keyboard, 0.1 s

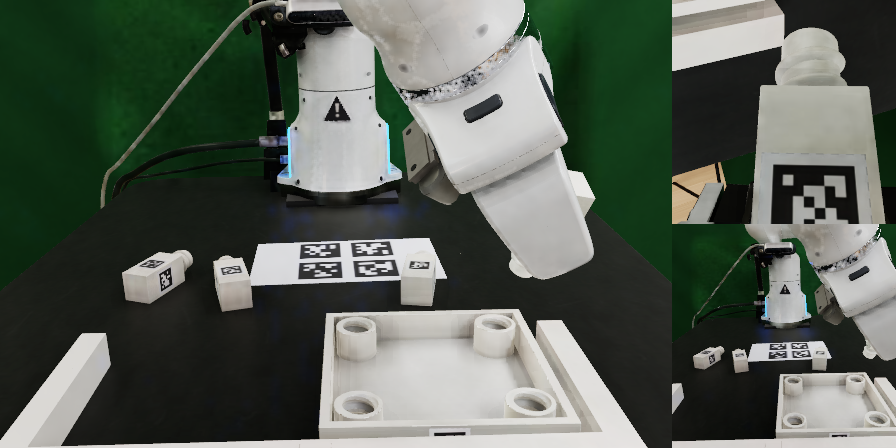R 149 146 467, 52 79 33, 0 -39 92, 30. Camera 283, -1 31 95, 100 3 0

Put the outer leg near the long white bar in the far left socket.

> a5 f1 s10 k2 q3 l2 x29
